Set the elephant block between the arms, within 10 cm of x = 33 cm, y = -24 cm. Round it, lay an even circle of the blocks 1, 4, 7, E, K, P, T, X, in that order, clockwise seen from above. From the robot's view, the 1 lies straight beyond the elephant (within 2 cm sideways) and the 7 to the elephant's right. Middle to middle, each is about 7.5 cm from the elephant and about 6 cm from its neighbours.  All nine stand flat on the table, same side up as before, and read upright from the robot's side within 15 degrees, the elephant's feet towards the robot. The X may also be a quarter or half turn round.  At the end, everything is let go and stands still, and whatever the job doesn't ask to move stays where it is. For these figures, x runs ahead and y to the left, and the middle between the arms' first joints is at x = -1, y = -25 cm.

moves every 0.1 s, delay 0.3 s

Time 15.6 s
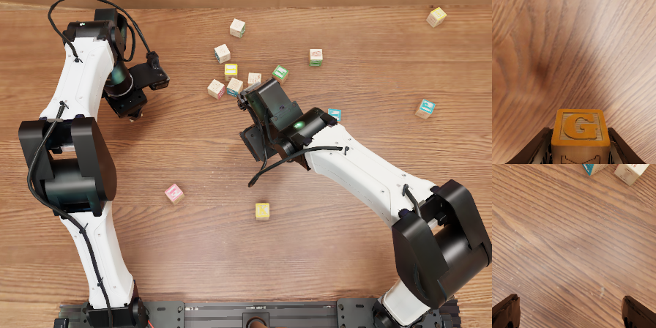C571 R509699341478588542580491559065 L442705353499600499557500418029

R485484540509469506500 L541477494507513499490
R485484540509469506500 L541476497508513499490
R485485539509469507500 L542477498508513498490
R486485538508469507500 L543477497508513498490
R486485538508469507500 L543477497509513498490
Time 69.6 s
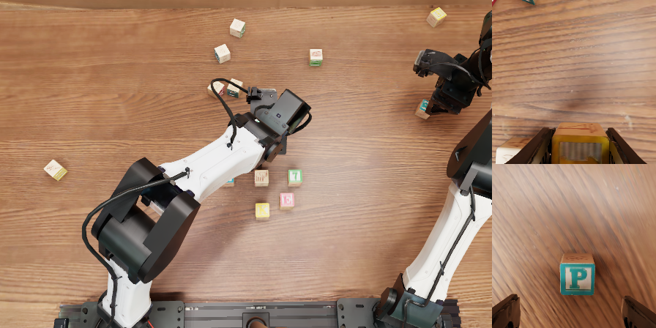C571 R607708360485599506548502588065 L508710341499588547600501502030

L501498500
L501498500
L501498500
L501498500
L501498500
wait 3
L500511499
L500525498
L497533495
L494537493497500503490
L494531493496500504490
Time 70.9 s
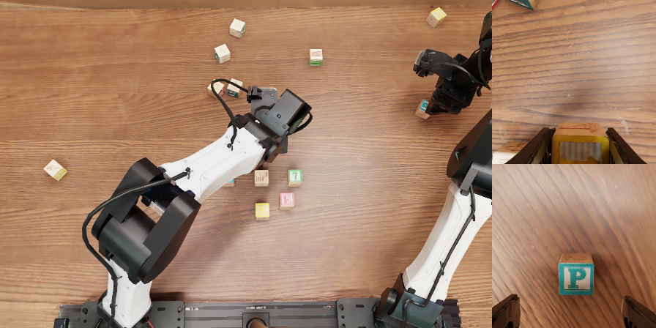C571 R607708361485599506548502588065 L510710342501586550600498502030

L495524494497500503490
L496516496498500503490
L496513496498500503490
L496512496497500503490
L496512496497500502490
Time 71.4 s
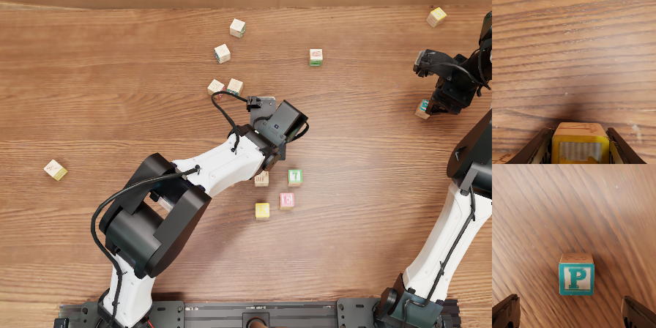C571 R607708360485599506548502588065 L509717341500587550600498502030

L496512496497500502490
L496510497498500502490
L497506498498500501514
L498503499499500501514
L499501500500500500510
